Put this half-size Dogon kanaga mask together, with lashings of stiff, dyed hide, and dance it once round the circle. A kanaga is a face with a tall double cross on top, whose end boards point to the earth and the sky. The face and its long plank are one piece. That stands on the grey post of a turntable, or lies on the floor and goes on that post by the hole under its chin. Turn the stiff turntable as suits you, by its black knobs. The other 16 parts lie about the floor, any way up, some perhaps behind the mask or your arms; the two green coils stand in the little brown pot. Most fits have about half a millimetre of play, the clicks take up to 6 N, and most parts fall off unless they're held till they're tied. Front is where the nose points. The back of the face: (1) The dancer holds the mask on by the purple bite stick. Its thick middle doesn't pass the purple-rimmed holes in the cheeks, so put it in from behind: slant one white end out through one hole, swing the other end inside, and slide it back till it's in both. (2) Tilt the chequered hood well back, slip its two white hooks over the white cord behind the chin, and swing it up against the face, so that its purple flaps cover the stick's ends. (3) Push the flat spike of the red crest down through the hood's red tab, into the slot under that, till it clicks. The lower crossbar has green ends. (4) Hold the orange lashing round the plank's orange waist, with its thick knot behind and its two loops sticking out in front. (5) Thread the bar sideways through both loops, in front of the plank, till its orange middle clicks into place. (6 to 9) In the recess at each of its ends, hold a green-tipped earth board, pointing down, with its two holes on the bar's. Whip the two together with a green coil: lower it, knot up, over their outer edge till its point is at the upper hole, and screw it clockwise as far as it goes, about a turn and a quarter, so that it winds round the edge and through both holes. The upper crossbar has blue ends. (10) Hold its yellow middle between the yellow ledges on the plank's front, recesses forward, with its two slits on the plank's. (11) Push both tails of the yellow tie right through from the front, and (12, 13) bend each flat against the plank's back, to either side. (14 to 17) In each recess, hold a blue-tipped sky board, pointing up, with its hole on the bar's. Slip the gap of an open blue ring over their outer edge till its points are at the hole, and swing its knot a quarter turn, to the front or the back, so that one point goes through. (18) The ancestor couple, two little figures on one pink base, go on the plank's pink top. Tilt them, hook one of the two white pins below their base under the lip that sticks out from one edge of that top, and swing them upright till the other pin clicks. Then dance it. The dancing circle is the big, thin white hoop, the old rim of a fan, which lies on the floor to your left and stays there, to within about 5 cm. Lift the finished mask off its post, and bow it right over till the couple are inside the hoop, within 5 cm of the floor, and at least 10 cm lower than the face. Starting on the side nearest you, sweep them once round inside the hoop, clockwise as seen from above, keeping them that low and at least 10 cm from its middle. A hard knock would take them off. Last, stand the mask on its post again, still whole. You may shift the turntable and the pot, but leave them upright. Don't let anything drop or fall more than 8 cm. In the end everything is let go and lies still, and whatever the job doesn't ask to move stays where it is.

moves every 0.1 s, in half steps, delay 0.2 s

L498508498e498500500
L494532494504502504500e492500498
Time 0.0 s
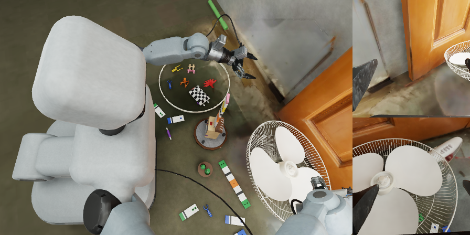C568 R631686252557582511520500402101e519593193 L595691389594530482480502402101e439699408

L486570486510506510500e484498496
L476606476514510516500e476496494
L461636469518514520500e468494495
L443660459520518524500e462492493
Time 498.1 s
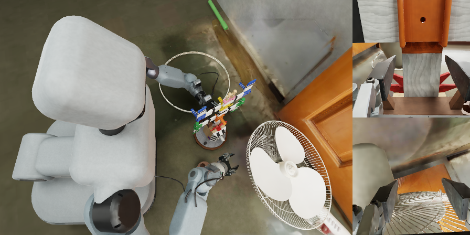C568 R577753298568562539470476592057e495693185 L560755349550493414413500450060e451707401

L502498502
hold
hold
L498502500500500500460
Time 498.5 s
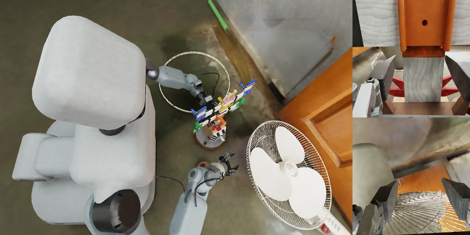C568 R577753298568562539470476592057e495693185 L560755348550493414413500450060e451708400

L498502500500500500460
L498500500500500500460
L500500502500500500460
L500502502500500502460
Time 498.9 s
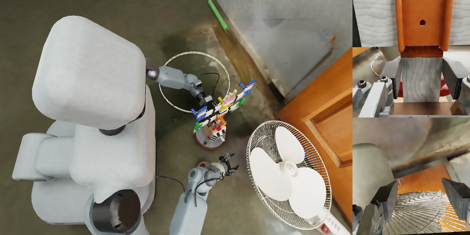C568 R577753298568562539470476592057e495693185 L560755348550493413413500450044e451708400

L500502502502498502460
L502498502500498500490
L502492502
L502486502
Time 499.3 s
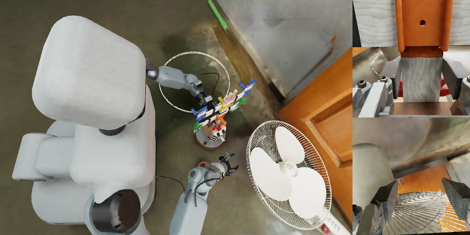C568 R577753298568562539470476592057e495693185 L560755348550493414413500450044e450708400

L502480502
L502476500
L502474500
L504472500
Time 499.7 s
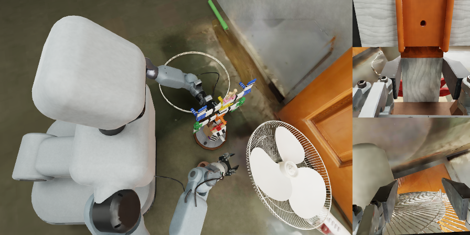C568 R577753298568562539470476592057e495693185 L560754348550494414414499450044e449707401

L504472500e490500498
L504478500e494504494
L504486502
L504490502
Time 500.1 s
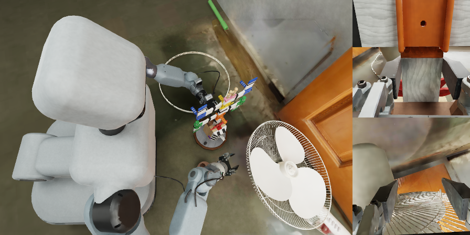C568 R577753298568562539470476592057e495693185 L560750348550494414413499450044e447706402

L504492502
L504492502
L504492502
L504492502
L504492502
L504492500
L502494500
L502496500
L502496500
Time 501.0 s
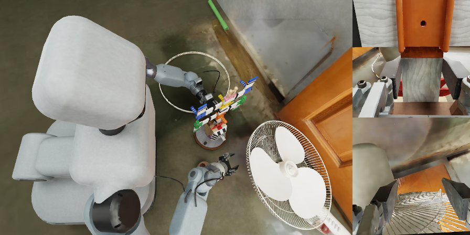C568 R577753298568562539470476592057e495693185 L560749348550494414413499450044e447706401

L502476500
L502456502
L500426500
L498410498
L496400496
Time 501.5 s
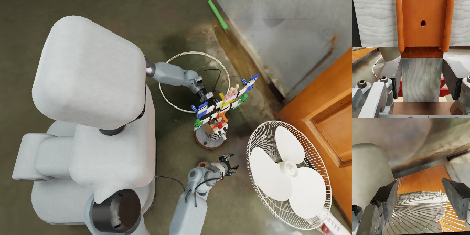C568 R577753298568562539470476592057e495693185 L560744349551493414414499449044e445704404

L496400496
L496400494
L496400494
L496438494
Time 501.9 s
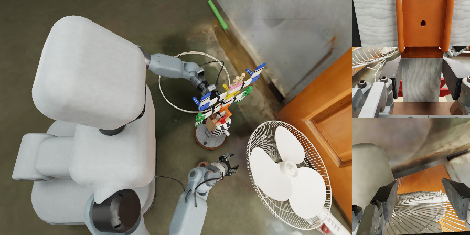C568 R577753298568562539470476592057e495693185 L560725349551493414414499449044e439696410

L496478496
hold
hold
hold
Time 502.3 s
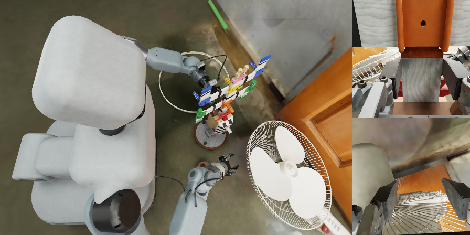C568 R577753298568562539470476592057e495693185 L560715348550493414414500450044e436691414

hold
Le502494506
L500496502500500504490e504482516
L498490504500500508490e505466528
L496486502500500512490e507448538
L494488500500500514490e513432546
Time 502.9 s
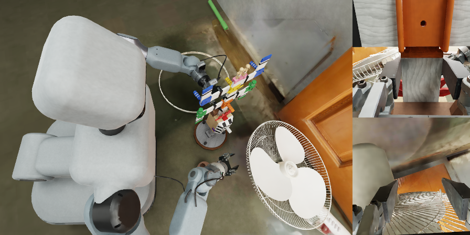C568 R577753298568562539470476592057e495693185 L560714349551494414414498449044e437688416

L492492498500500518490e519416552
L490498496500500524490e527402554
L488508494501498530490e537388551
L484522492503496536490e547378545
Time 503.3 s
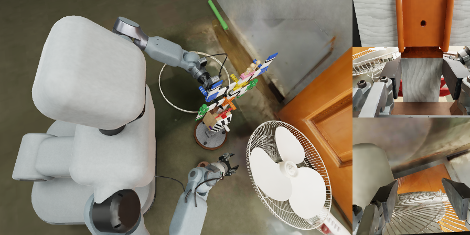C568 R577753298568562539470476592057e495693185 L560711350553500415416487448044e440672426

L478536490507494542490e559370537
L472552493509494546490e570366525
L462568499513492550490e582368511
L454582513519488552490e590368496
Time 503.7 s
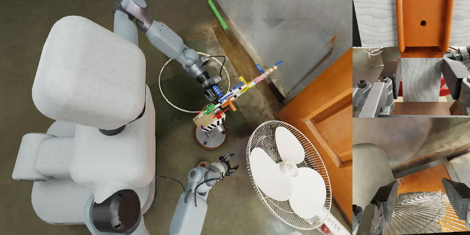C568 R577753298568562539470476592057e495693185 L559716350556517419426466442044e451647434

L440590517523486554490e602376482
L423596529527484556490e605386466
L411596544531484553490e607398454
L401590558535486551490e609412442
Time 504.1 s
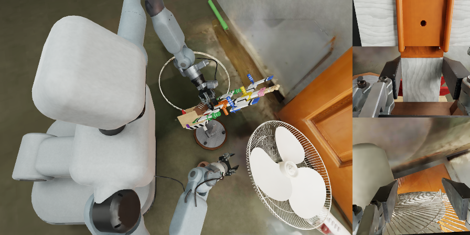C568 R577753298568562539470476592057e495693185 L550733355553549430451451428044e470621433

L393580572537486547490e605426434
L393566580539486543490e597440430
L396550584539488539490e589452428
L403534582537490535490e577464431
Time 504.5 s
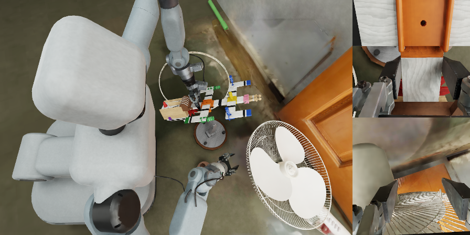C568 R577753298568562539470476592057e495693185 L532751369537581454479459411044e491603421

L415520576533492529490e565474437
L431510563526494522490e551482447
L449504549520496516490e535490461
L469500531512500510490e520494478
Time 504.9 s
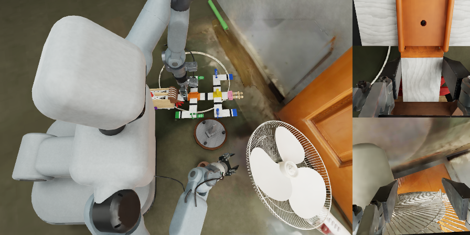C568 R577753298568562539470476592057e495693185 L515757386520596479494480402044e506595408

L486500514506502504490e508498490
L496500506
L498500504
L498500504
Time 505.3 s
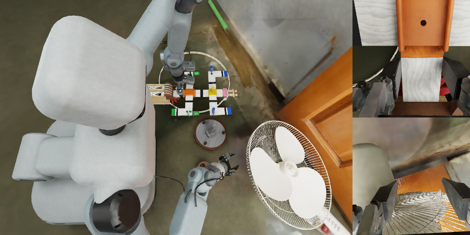C568 R577753298568562539470476592057e495693185 L509757390515598487496487401044e510594403

L498500506
L498502506
L500502504
hold
hold
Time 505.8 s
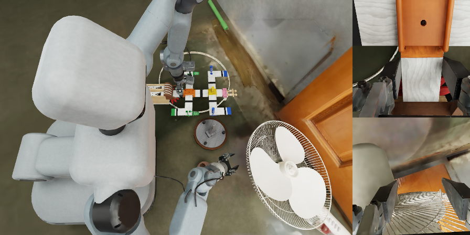C568 R577753298568562539470476592057e495693185 L509757390515598487497487401044e511594403

hold
L476514518502500504490
L455526531502500508490
L439532539504500512490
L462520527502500508490
L464522527502500506490
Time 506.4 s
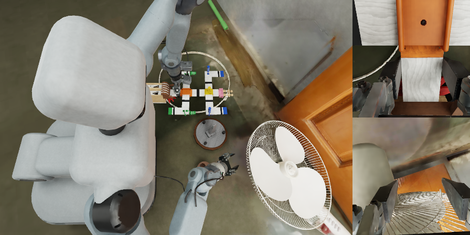C568 R577753298568562539470476592057e495693185 L503760394511599488497488401044e511597405

L453528533504502508490
L437532539504500512490
L460520527502500508490
L462522527504500506490
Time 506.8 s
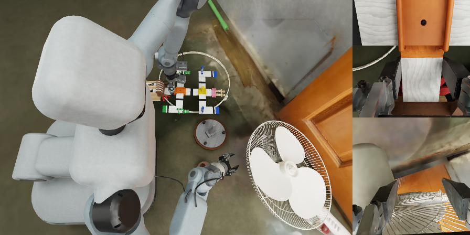C568 R577753298568562539470476592057e495693185 L494766399506599490497490401044e512603408

L453528531504502508490
L437532537504500512490
L460520527502500508490
L460522527502500508490
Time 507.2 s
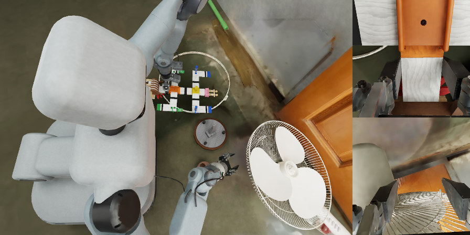C568 R577753298568562539470476592057e495693185 L485771405500600492497492400044e513609411

L451528533502502508490
L437532539504500510490
L460520527504500508490
L462520527504500508490
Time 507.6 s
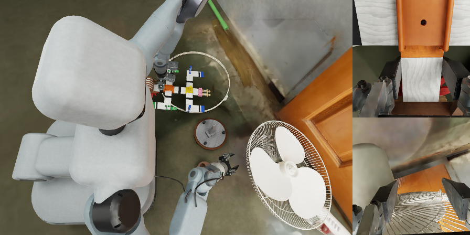C568 R577753298568562539470476592057e495693185 L476776410494600493497493400044e512616414

L453528531502502508490
L437532539504502512490
L458520527504500508490
L462520527502500506490
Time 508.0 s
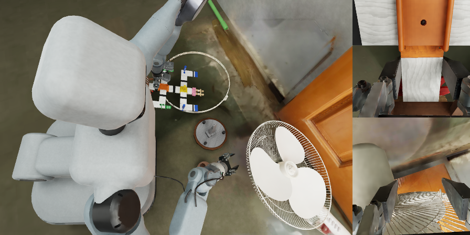C568 R577753298568562539470476592057e495693185 L467781416489599495497495400044e510623417

L451528533502500508490
L439530539504500512490
L458520527504502508490
L470516523504502506490
